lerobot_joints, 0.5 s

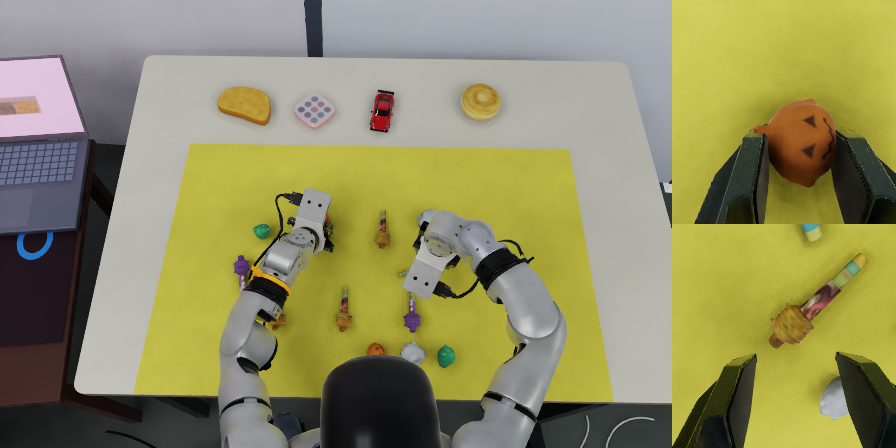R joints -94 -50 87 30 -7 -30 70, 351 -144 62, 14 -7 -99, 49 87 0, 46. L joints -70 23 -38 45 -54 45 6, 445 60 17, 65 -26 -71, -35 -94 2, 28. Camera -10 42 972, 43 -1 -90, -2 -100 0
{"right_j1.pos": -93.7, "right_j2.pos": -49.7, "right_j3.pos": 86.5, "right_j4.pos": 30.3, "right_j5.pos": -7.4, "right_j6.pos": -29.8, "right_j7.pos": 69.8, "right_grip.pos": 57, "left_j1.pos": -70.2, "left_j2.pos": 22.5, "left_j3.pos": -38.4, "left_j4.pos": 44.7, "left_j5.pos": -53.5, "left_j6.pos": 44.6, "left_j7.pos": 5.9, "left_grip.pos": 35}

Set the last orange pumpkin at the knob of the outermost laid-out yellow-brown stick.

{"right_j1.pos": -93.7, "right_j2.pos": -49.7, "right_j3.pos": 86.5, "right_j4.pos": 30.3, "right_j5.pos": -7.5, "right_j6.pos": -29.8, "right_j7.pos": 69.8, "right_grip.pos": 58, "left_j1.pos": -70.2, "left_j2.pos": 29.3, "left_j3.pos": -35.5, "left_j4.pos": 30.7, "left_j5.pos": -58.5, "left_j6.pos": 54.9, "left_j7.pos": 9.0, "left_grip.pos": 0}
